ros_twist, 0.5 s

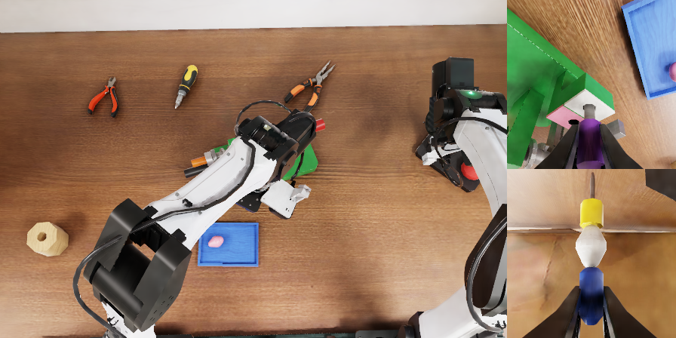R 354 -425 174, 6 -81 -58, 100 6 2, 15. L 298 56 103, 12 24 -96, -90 43 0, 14. Camera 39 34 883, 36 0 -93, -2 -100 -1

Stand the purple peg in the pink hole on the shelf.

right_twist: {linear: {x: 0.002, y: 0.000, z: -0.022}, angular: {x: 0.00, y: 0.00, z: 0.00}}
right_gripper: {position: 0.000}
left_twist: {linear: {x: 0.000, y: 0.000, z: 0.000}, angular: {x: 0.00, y: 0.00, z: 0.00}}
left_gripper: {position: 0.000}
